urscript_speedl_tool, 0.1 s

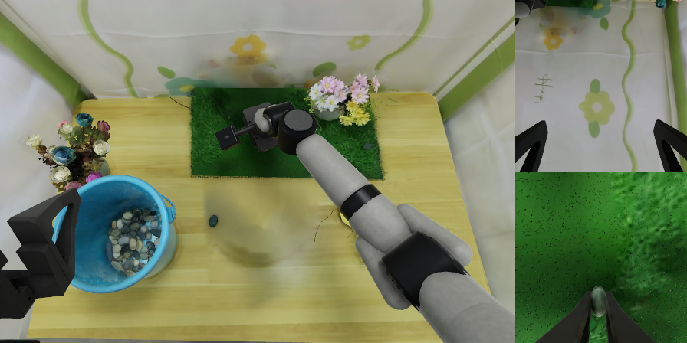R -9 696 323, -18 98 9, -38 -15 91, 12. L -217 266 64, 1 60 80, -100 2 0, 89. Camera 731, -1 95 33, 100 2 0

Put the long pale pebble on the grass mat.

speedl(in_tool([-0.005, -0.005, 0.022, 0.02, -0.02, 0.02]), a=5) # right
rq_move(240) # right
speedl(in_tool([0.000, 0.000, 0.000, 0.00, 0.00, 0.00]), a=5) # left
rq_move(3) # left
